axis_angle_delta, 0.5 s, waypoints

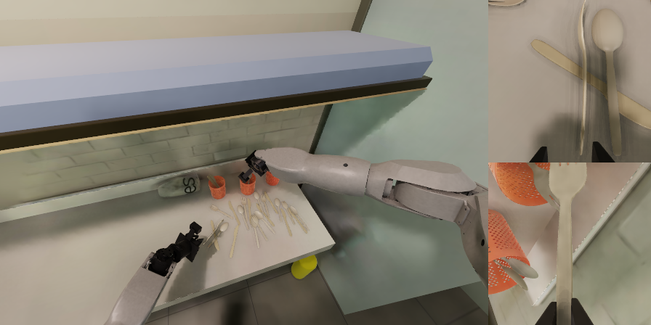R 751 1 255, 64 5 -77, 53 69 49, 8. L 467 257 77, 63 -34 -70, -55 -83 -9, 25. Base. Camera 157 61 849, 72 0 -70, 0 -100 0

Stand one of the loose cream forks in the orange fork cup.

right position: 3.4 0.3 0.9; rotation: -0.79 0.27 0.55 12.2; gripper: 0.3
left position: 0.0 0.1 -0.3; rotation: 0.66 0.44 0.60 0.2; gripper: 2.6
base: 0.0 0.0 0.0
